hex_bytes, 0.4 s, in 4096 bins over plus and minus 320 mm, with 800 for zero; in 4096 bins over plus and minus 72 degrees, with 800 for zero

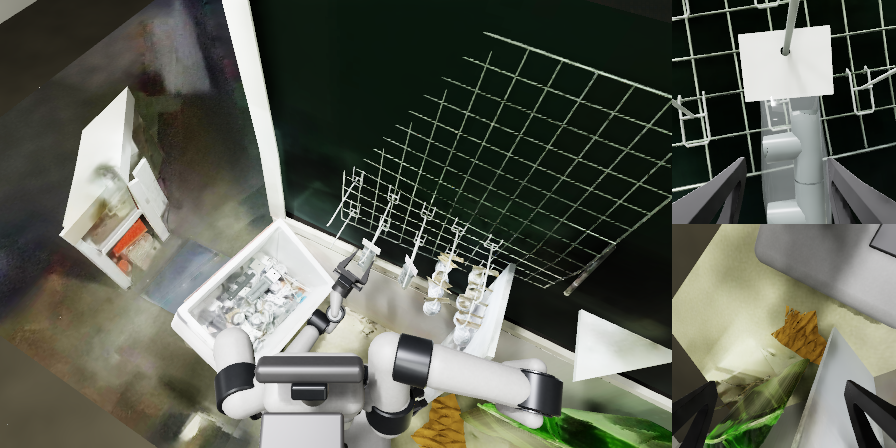R 191 1244 144, 7 91 -40, -36 40 84, 89. L 84 1126 534, 59 -40 70, 80 17 -58, 55. Camera 1822, 0 86 50, 100 0 0

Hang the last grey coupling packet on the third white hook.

80080080080080080002E9067B974F7BB8047CD60A
